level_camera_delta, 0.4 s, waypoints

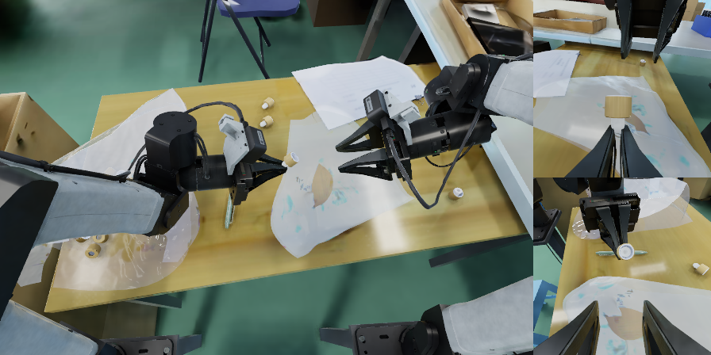R 142 406 244, -88 47 -3, 1 8 100, 39. L 32 444 244, 95 22 22, 24 -9 -97, 8. Camera 551, 2 89 45, 100 -3 0

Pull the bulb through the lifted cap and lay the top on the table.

R591513497484549476501 L486515544498497525492
